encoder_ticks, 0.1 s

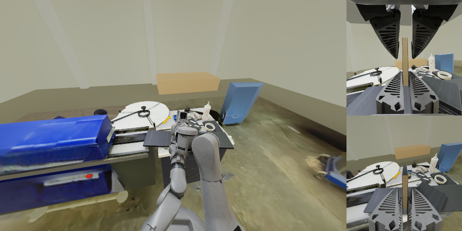R joints -52 15 -28 -135 27 -75 -55, 566 0 244, 84 5 -55, 0 -100 -9, 44. L joints 69 -4 32 -98 17 -3 31, 569 4 175, 100 0 -1, 0 -100 -9, 21. Base. Camera 55 23 682, 82 2 -57, 3 -100 1
1455,2216,1725,514,2352,1196,1423,44,2834,2008,2407,934,2239,2008,2401,21,0,0,2048

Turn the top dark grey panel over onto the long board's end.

1420,2232,1702,453,2329,1155,1410,55,2835,2007,2404,933,2231,2008,2397,0,0,0,2048
